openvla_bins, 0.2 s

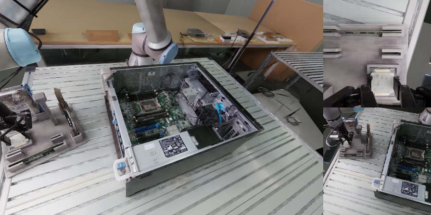R -457 97 446, -17 65 74, -77 37 -51, 40. Camera 500, 18 -66 -73

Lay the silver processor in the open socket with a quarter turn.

129 122 121 128 128 128 1
